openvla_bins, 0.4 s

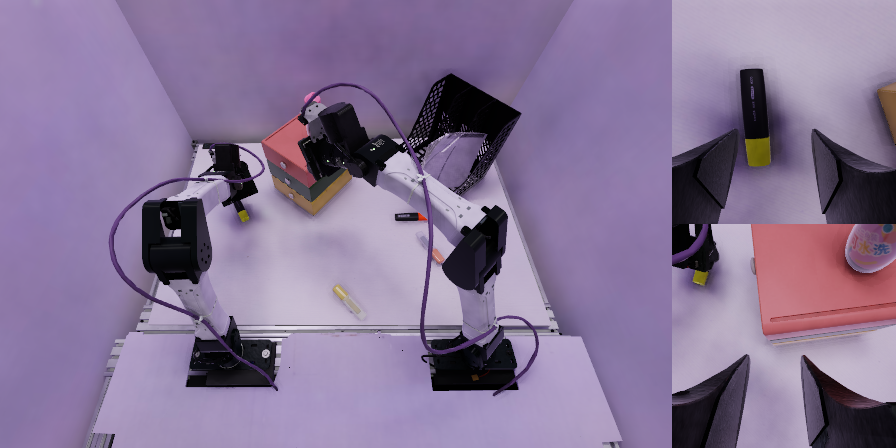R -52 -155 781, -56 -25 79, 74 -58 34, 42. L -305 -94 982, -23 -11 97, 90 -41 17, 60. Camera 854, -2 -52 -85

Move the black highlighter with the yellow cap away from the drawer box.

128 128 128 128 128 128 132 128 129 128 128 127 128 186
